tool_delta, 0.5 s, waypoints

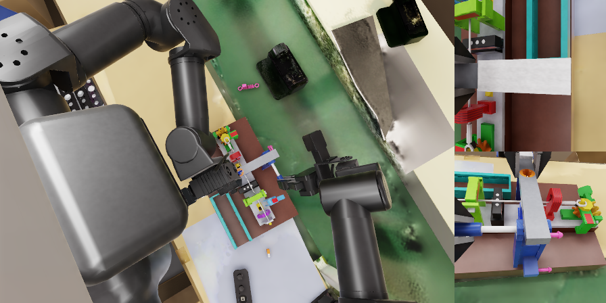R 169 802 52, -55 84 1, 77 50 39, 16. L 20 806 73, 27 95 14, -46 0 89, 26. Camera 973, 0 98 18, 100 0 0

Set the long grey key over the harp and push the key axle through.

R500500500500500500484 L500499502501499500487
